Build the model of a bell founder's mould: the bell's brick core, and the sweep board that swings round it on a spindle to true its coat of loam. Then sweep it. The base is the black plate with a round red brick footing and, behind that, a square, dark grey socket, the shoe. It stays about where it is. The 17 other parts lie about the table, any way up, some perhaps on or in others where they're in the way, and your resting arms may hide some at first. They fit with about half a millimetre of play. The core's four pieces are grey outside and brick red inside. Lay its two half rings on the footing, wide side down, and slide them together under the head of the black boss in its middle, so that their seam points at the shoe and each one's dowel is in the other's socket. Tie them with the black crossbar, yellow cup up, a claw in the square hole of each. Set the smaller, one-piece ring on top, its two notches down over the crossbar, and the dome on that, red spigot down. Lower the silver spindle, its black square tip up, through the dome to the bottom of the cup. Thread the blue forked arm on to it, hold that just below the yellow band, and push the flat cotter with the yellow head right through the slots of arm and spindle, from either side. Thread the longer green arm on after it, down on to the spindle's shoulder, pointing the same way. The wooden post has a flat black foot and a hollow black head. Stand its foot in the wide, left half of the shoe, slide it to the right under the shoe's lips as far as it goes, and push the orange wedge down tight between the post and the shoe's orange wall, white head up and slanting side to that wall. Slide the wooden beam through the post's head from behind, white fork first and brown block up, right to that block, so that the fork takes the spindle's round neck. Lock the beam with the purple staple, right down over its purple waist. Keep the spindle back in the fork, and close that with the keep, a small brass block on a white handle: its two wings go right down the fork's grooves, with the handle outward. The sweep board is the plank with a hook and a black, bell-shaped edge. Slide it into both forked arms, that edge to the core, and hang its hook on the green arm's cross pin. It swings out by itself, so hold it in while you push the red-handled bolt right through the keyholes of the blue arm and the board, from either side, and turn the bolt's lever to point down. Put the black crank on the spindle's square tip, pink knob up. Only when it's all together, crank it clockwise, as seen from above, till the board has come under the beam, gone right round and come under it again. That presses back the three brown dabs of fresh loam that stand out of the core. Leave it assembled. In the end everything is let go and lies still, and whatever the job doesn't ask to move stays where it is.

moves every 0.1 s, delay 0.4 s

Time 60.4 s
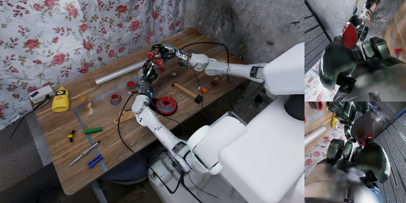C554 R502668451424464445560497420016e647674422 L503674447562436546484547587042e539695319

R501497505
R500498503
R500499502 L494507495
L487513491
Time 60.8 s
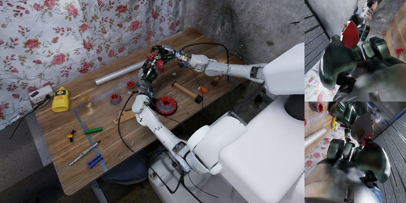C554 R502669451424465445560497420016e647674422 L503674447562435545485547587054e539695319

L477523485
L472527482
R501498500501500499490 L478523486498499501500
R501495500 L486514491497499501500
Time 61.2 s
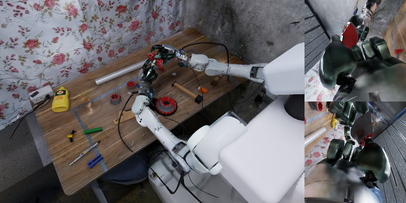C554 R502668451424464445559497420016e647674422 L502677446561435545486547587054e537695318

R506502496506502493490 L495514491493499502500
R509512492510503488490 L499522489488498502500
R515528489513504483490 L504528489484497503500e504505472
R517539486515504480490 L507528489483498503500e504504472
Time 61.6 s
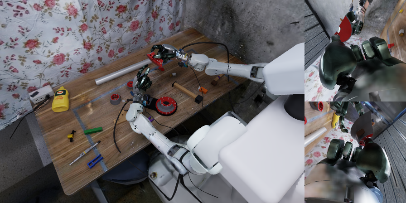C554 R502668452424466445559497419016e650673423 L494684440562436546485548586054e534695315

R520547488517505478490 L512527490483499503500
R520549487517505479490 L513526492483498504500
R521553487516505479490 L514524493483498504500
R522556486515505479490 L514523493483499503500
